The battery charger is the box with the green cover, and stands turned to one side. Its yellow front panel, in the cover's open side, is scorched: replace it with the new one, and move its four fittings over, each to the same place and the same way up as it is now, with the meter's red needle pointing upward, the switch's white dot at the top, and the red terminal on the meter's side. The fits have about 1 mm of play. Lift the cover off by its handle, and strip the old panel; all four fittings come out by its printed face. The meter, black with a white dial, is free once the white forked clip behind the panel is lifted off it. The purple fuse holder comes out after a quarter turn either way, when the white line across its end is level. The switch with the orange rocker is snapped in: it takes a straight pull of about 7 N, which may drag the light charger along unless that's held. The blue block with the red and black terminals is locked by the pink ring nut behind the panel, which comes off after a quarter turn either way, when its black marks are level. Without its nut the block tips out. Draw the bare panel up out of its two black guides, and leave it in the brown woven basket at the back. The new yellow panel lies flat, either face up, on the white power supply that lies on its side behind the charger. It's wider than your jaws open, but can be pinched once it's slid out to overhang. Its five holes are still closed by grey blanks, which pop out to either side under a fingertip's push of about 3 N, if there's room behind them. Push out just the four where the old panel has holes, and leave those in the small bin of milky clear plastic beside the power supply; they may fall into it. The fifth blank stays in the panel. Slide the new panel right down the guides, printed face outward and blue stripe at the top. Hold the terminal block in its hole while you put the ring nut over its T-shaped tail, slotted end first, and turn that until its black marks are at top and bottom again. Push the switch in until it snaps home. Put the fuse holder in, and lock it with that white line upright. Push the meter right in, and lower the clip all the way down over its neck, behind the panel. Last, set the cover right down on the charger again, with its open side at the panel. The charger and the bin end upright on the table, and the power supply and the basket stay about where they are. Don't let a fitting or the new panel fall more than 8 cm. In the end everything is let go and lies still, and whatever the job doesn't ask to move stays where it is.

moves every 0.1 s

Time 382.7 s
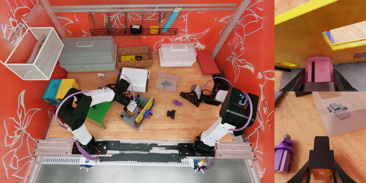C560 R576699356423546545550499587026 L504695328579555472447537424033

R478443485503501496490
R457467464498503498490
R440492448495505500490
R441505447494508500490
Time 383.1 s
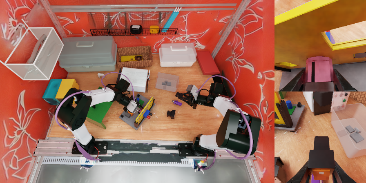C560 R561687343422546543547498588026 L504695328579555472447537424033

R450503461497511498490
R455500471500513498490
R460499479500514498490
R465502484499516498490
